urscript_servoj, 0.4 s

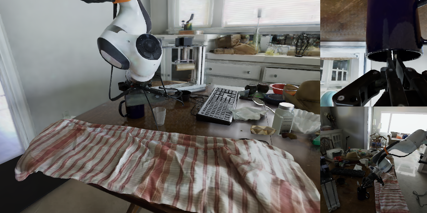R joints -44 50 47 -117 49 151 -133, 603 151 111, 19 79 -58, -97 24 1, 6. Camera 300 -536 343, 50 78 -38, 84 -54 -2
servoj([-0.7724, 0.8686, 0.8256, -2.0414, 0.8635, 2.6413, -2.3156])
rq_move(237)

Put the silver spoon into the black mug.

servoj([-0.7719, 0.8707, 0.8248, -2.0401, 0.8580, 2.6450, -2.3185])
rq_move(245)
